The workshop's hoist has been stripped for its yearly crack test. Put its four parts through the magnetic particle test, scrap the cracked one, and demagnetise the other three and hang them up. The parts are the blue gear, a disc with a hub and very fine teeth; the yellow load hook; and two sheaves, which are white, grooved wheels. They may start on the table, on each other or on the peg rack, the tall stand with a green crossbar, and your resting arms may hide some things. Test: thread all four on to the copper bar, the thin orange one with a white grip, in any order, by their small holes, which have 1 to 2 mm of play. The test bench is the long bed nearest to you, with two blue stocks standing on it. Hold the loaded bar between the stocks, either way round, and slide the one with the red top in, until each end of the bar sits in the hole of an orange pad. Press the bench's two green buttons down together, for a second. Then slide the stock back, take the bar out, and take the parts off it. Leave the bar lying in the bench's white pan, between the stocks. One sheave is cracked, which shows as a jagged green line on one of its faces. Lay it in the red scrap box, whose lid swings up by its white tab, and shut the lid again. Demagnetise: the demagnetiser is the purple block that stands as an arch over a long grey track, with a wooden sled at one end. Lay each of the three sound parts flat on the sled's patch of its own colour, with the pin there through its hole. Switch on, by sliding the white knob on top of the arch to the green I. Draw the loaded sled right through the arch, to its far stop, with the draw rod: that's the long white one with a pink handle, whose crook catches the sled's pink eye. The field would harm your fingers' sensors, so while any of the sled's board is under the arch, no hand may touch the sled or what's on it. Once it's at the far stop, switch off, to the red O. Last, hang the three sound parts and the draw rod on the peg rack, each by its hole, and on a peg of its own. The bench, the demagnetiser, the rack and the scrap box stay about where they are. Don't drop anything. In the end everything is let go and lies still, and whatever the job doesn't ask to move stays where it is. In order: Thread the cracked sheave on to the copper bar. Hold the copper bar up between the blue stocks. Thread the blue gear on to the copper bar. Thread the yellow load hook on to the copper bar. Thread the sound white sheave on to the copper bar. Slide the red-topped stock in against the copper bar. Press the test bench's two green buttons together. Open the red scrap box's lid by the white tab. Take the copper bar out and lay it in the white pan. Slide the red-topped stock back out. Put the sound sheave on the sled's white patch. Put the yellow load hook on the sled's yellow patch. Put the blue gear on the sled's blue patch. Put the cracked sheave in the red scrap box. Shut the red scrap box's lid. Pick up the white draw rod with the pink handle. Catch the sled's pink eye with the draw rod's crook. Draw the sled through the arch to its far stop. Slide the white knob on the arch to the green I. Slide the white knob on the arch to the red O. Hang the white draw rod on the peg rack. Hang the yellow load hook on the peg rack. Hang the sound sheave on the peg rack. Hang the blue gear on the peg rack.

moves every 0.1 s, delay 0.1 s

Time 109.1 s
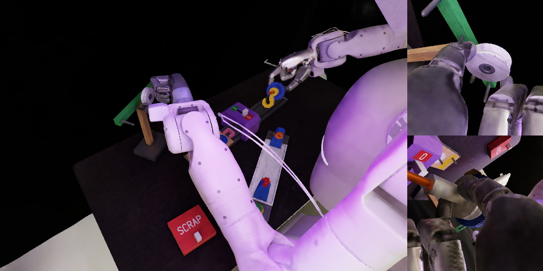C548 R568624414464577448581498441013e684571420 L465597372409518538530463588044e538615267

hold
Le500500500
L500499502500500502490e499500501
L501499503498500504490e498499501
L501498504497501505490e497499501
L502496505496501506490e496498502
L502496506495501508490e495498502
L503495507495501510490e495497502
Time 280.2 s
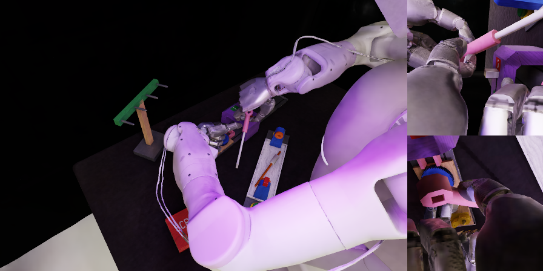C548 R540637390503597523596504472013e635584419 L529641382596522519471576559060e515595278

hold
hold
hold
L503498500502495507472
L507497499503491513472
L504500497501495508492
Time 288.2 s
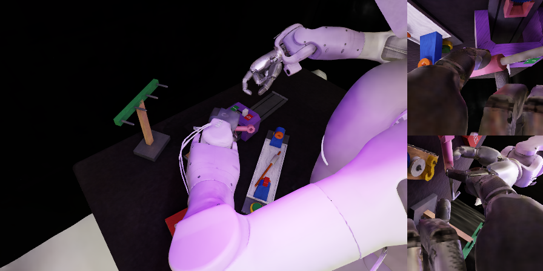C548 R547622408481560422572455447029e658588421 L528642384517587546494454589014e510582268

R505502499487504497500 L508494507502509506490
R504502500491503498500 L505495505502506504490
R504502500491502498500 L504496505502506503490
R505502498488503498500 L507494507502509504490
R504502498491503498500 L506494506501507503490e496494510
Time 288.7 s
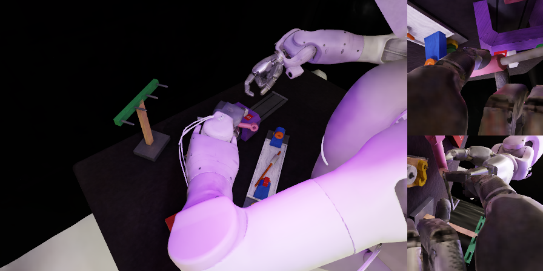C548 R549623407478543412567441455029e660590420 L532638387516587547512451586014e509582272

R504502499490503498500 L506495506501506503490e495492510
R505502499488503497500 L507493508502507505490
R504502499491502497500 L506494506502506504490
R504502499491503498500 L506495506501506503490
R505503498488503497500 L507494508501507503490
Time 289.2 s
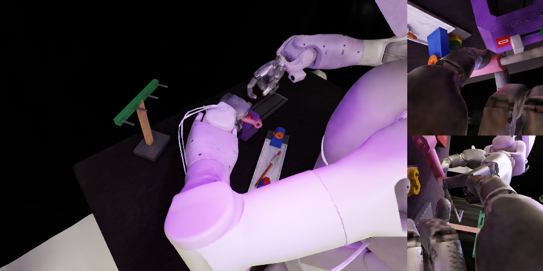C548 R551624406475527407561430463029e661592419 L535635391517587547526450583014e507580277

R504503499490503497500 L506494507501506503490e496491512
R504502499490503497500 L506494507501506504490e495488513
R504502499488503497500 L506492509502506504490
R504502499490502497500 L507493507502506503490
R504502499491502497500 L506494506501506503490
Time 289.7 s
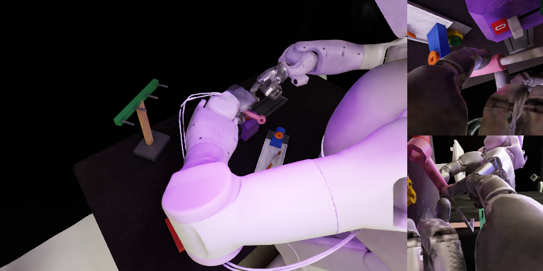C548 R553625406471510405556421474029e663594418 L539632394517587547537450578014e506577283

R504502500491502498500 L506494507501505503490e496488513
R504503500491502498500 L506494507501505503490e496485514
R502502500494502498500e501495503 L503495505501503502490
R502501500495502498500e501494503 L504496503500503501490
R502500501494502498500 L504496504500504502490
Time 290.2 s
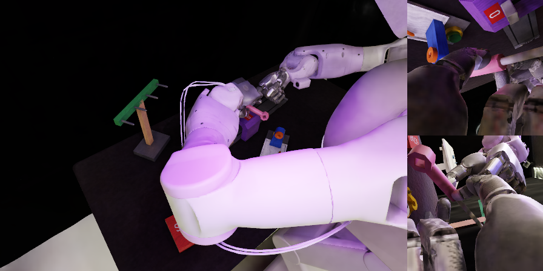C548 R555626406467497406551415485029e664594417 L542629397517587547547451574014e504572289

R502502501493501498500 L504496505501503502490e498487511
R502501501494501499500 L504496504500503502490e497485511
R502501499495501499500 L503495505500503502490
R502501500496501499500 L502498503
R502501501497501499500e501494503 L502498502500501501490
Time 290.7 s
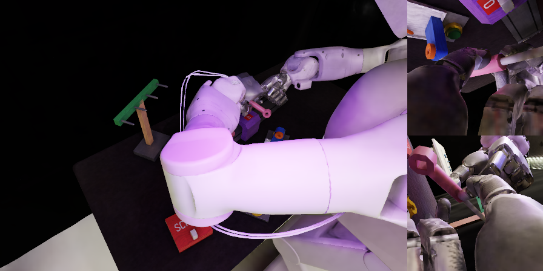C548 R556627406465488407549413493029e664594417 L544627399517587546552452571014e504568293

R502501501496501499500e500493504 L502498502501502502490e499487507
R501500502496502499500 L502498502e499485509
R501500501497501499500 L502496503500501501490
R501501500497501499500 L502497503500502501490
R501501500497501499500 L501498502
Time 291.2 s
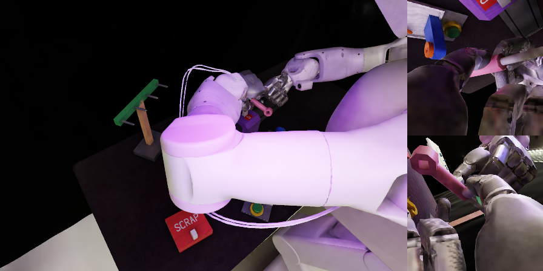C548 R556627406462483409547412497029e665592418 L545626400517587546555453569014e503564295

R501501501497501499500 L502498502500502501490
R501500501497501499500 L502498502e500488508
Re499495503 L501498502e500486508
R501500500498500500500e499494503 L501497503501501501490
R501500501497501500500 L502498502
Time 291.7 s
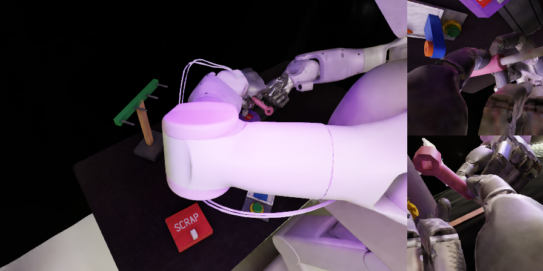C548 R557628406461479410546411501029e665592418 L546625401517587546558453567014e504560299

R501501501497501499500 L502498502500502501490
R501500501497501499500 L502498502500502502490
R501500501497501499500 L502498502e501489507
L501499501500501501490e501488507
L500499501
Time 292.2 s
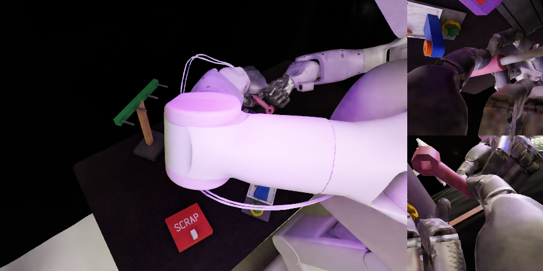C548 R557628407459476412545411504029e665592418 L547624402516587546561455565014e504558300

hold
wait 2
R498501497499500501500
R497501494
R496501492499500502500
R496501493
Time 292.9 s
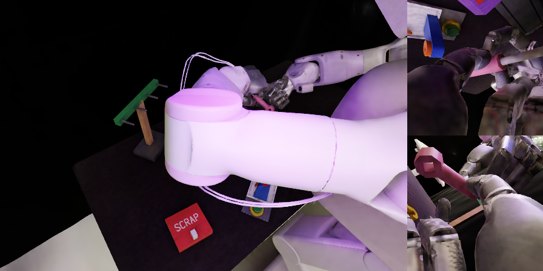C548 R557628405459474413546411505029e665592418 L547624402516587546561455565014e504557301

R497501494
R498500495500500501496
R498500495
R498500495
R498500495499500501500
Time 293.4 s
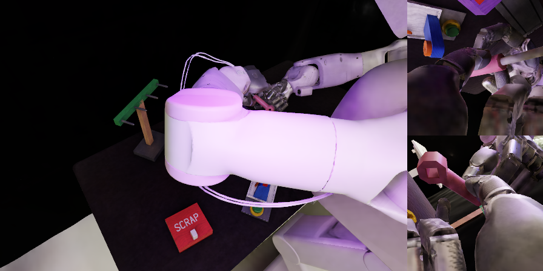C548 R555629402459473413547412506027e664594417 L547624402516587546561455565014e504557301

R498500496
R498499497
R498498497
R498499496
R498499496
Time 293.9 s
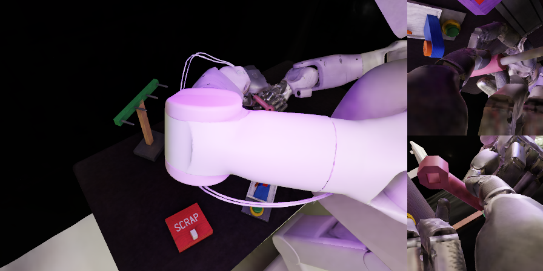C548 R554628401459472413548412506027e664594417 L547624402516587546561455565014e504557301

R499499497
R499499497
R498499496
R498499496
R499499497500500500495
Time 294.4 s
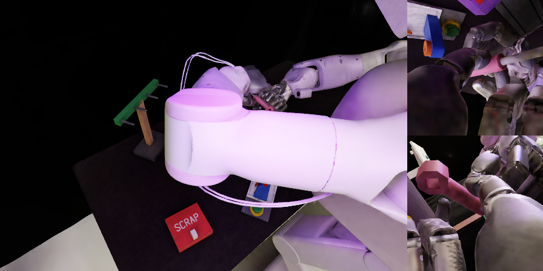C548 R553628399459472413548412506027e664594417 L547624402516587546561455565014e504557301

R499499497500500500495
R499499499500500500477
R500500500500500500478
R500500500500500500489
R500500500500500500489
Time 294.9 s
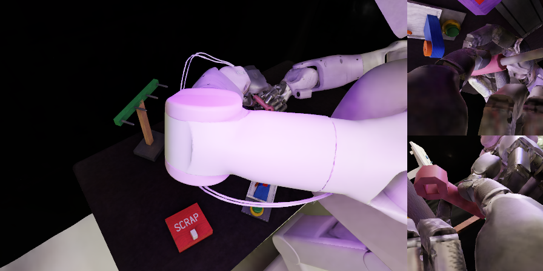C548 R553628398459472413548412506013e664594417 L547624402516587546561455565014e504557301

R500500500500500500489
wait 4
L500499500500500500521
L500499500500500500521
L500500500500500500514
hold
hold
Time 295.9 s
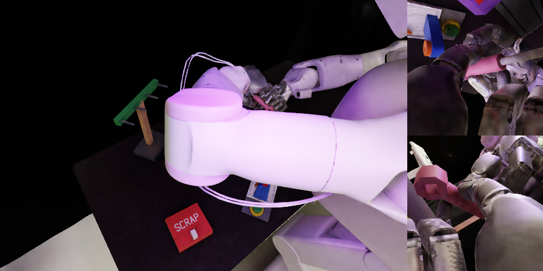C548 R553628398459472413548412506013e664594417 L547624402516587546561455565030e504557300

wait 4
L499492496
L497483492
L495480491
L495481490
L497489495
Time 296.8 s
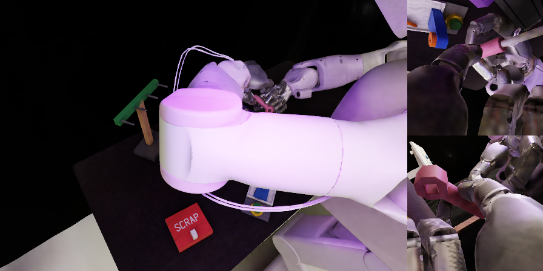C548 R553628398459472413548412506013e664594417 L546617399516587546561455565030e503554297

L499497499e500494500
hold
hold
hold
hold
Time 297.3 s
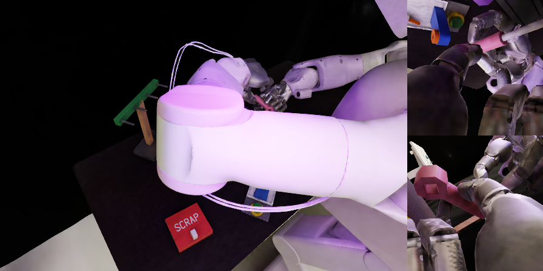C548 R553628398459472413548412506013e664594417 L546615398516588546561455565030e503552295

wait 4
R501502501502500500490e501499500
R503506504507499499490e502496502
R506512509513499498490e502492504
R509517516517499496490e503489505
R512520522521498495490e504487506
R514522528525497495490e504485506
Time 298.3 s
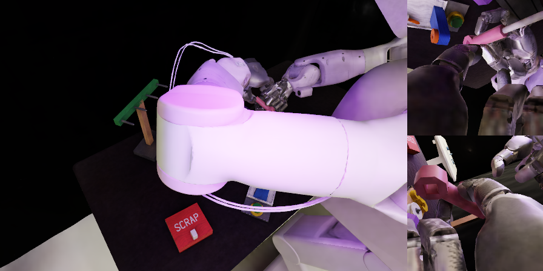C548 R557635405461498408543411483013e665589419 L546615398516587546561455565030e503552295

R517522534527497495490e505484506
R520520540528497494490e507483505
R521518544528497494490e507483505
R522514545527497494490e507484504
R522510543524497495490e508485503
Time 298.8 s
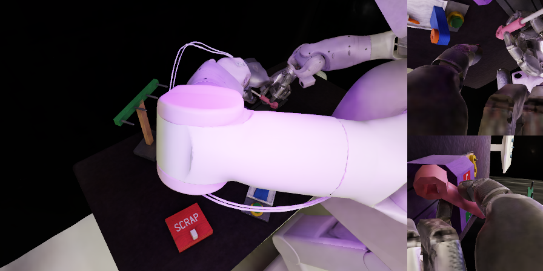C548 R567645424468545417537425445013e668582422 L546615398516587546561455565030e503552295

R520506540521498495490e507487502
R517504534518498496490e506489502
R513502525513498497490e504492501
R508500515507499498490e503496500
R503500506e501498500
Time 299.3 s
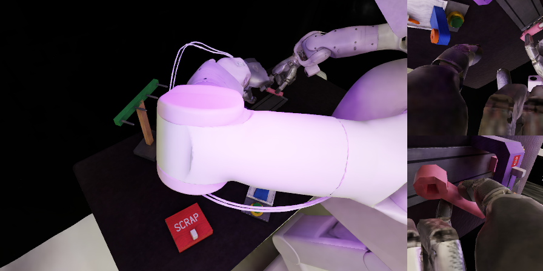C548 R576648443476573436535445424013e671576423 L546615398516587546561455565030e503552295

hold
hold
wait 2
R500502500502499499490e500499500
R503507503507497498490e499498501
R506512506513494496490e499496501
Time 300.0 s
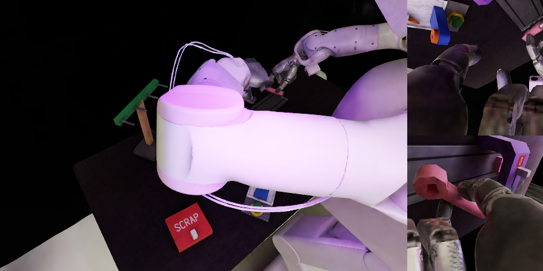C548 R577650444478577439535448422013e671575423 L546615398516587546561455565030e503552295

R507515509518492494490e497495502
R507515511522489494490e496493502
R507513513524487494490e496492502
R505510514524485495490e496492502
R503507513524484496490e497492502
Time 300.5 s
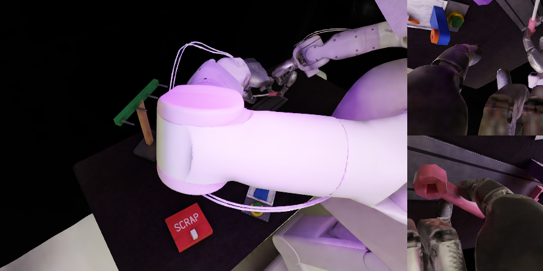C548 R580657451497597474550479416013e669571424 L546615398516587546561455565030e503552295

R501504510521485498490e497492502
R500502507517487499490e498493501
R499500504513489499490e498495501
R499500503508494499490e499497501
R500500501502498499490e500499500
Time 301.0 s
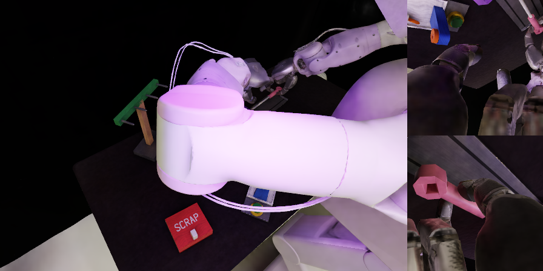C548 R580658454502600502567500425013e668568425 L546615398516587546561455565030e503552295

hold
hold
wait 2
L500500503500497498500e500502501
L501499512499490492500e500506503
L500500521496481486500e501512505
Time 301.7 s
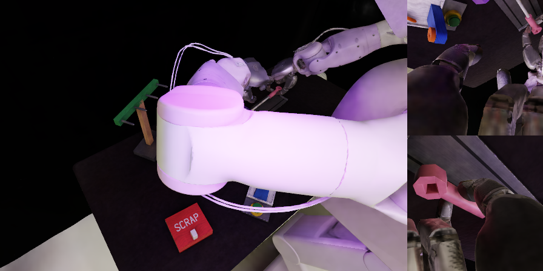C548 R580658454502600503568500426013e668568425 L546615400518587547553452569030e503554296

L497503526493474482500e501517507
L493510527489469479500e502520508
L489518523485467479500e503522508
L487527516482467479500e504524507
L489534507480469480500e505524506
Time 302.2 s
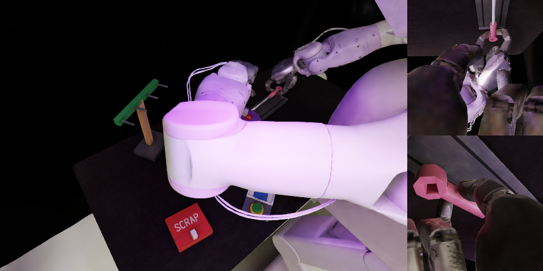C548 R580658454503600503568500426013e668568425 L541622413526588540485463592030e504563299

L494537498479474483500e505522505
L498534493480480487500e505519504
L500527491484486490500e504515502
L501516493490492494500e502509501
L501506497496497498500e501503500
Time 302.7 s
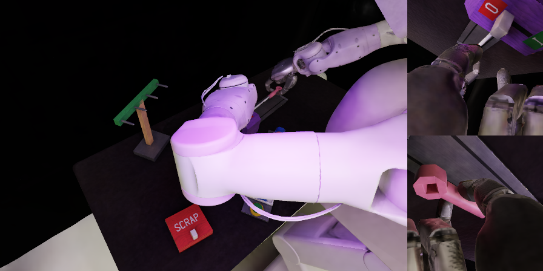C548 R580658454503600503568500426013e668568425 L539636411536591523450498587030e506572301

hold
hold
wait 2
L500504499500500500495
L500507498500500500495
L500507498
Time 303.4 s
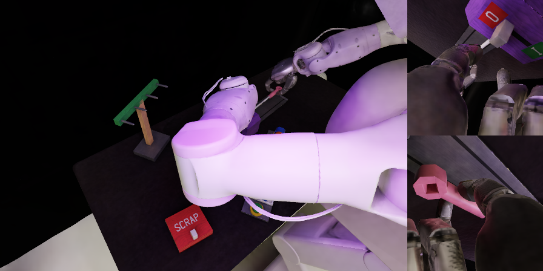C548 R580658454503600503568500426013e668568425 L540639410536591522449500586027e506574301

L501506498
L501506499
L500505499
L500504499
L500504500
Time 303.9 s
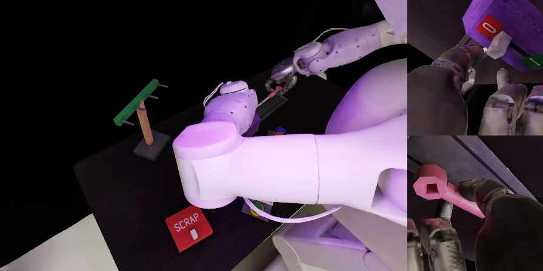C548 R580658454503600503568500426013e668568425 L540641409536591522449500586027e507575301

L500504500
L500504500
L500504500
L500504500
L500502500
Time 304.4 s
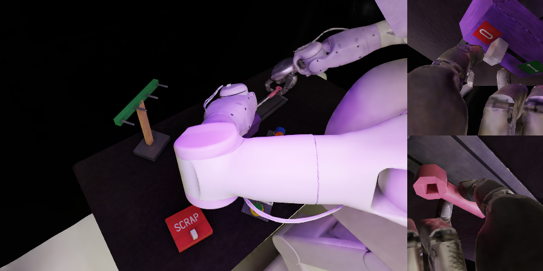C548 R580658454503600503568500426013e668568425 L540644409536591522449500586027e507576302

L500502501
L500503501
L500503500
L500503500
L500504500
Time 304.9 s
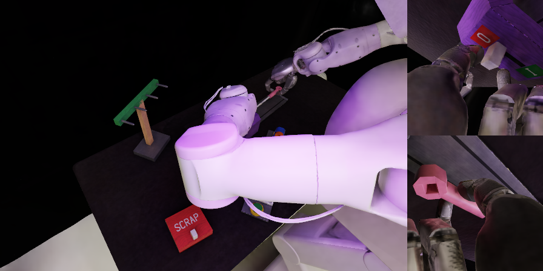C548 R580658454503600503568500426013e668568425 L540645409536591522449500586027e507576302

L500504500
L500503500
hold
hold
hold
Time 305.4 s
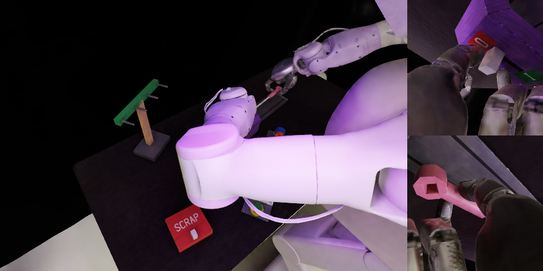C548 R580658454503600503568500426013e668568425 L540646409536591522449500586027e508577302

hold
L499500501
L498500502
L497500503
L497499503
L498499502
L498500502
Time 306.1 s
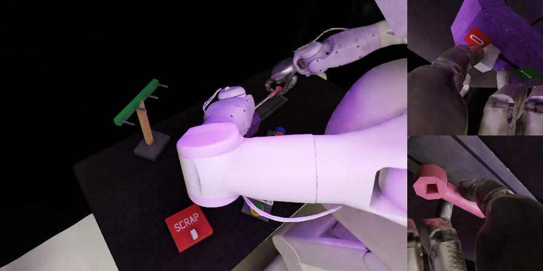C548 R580658454503600503568500426013e668568425 L539646410536591522449500586027e508577303

L497500502
L497499503
L497499503
L497499502
L497499503
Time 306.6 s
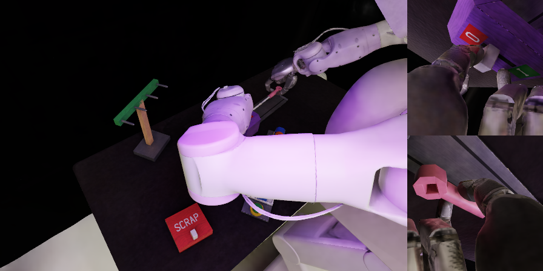C548 R580658454503600503568500426013e668568425 L538647411537591521449500586027e508577304

L497499503
L497499503
L497499503
L497499502
L497499503
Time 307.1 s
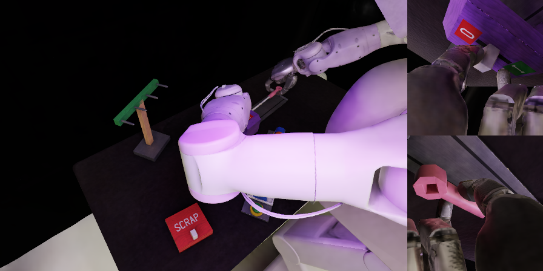C548 R580658454503600503568500426013e668568425 L537646412537591521449500586027e508577305

L497499503
L497499503
L497499503
L498499503
L497499503
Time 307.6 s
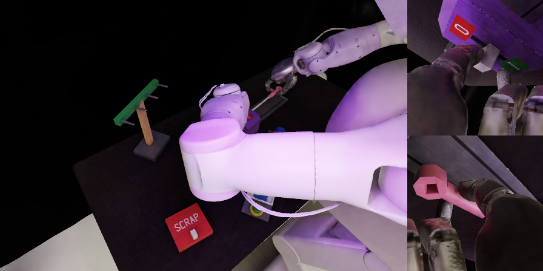C548 R580658454503600503568500426013e668568425 L536646414536591521449500586027e509577306

L497499503
L497499503
L497499503
L497499502
L497499502
